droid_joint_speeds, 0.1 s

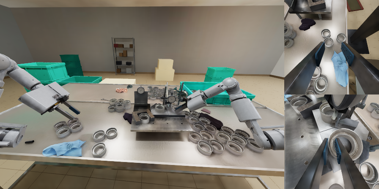R joints -22 64 73 -63 71 101 -47, 599 -249 132, 27 64 -72, 92 -40 0, 15. L joints -161 -63 109 -85 -90 119 37, 450 346 203, 1 -62 -78, -100 -1 -1, 39. Torso joints 28. Base. Camera 48 1 512, 90 -1 -43, -1 -100 1

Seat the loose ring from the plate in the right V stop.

[0.04, 0.04, -0.01, 0.09, -0.03, -0.03, -0.04, 1.00, 0.00, 0.00, 0.00, 0.00, 0.00, 0.00, 0.00, 0.59, 0.000, 0.000, 0.000, 0.00]
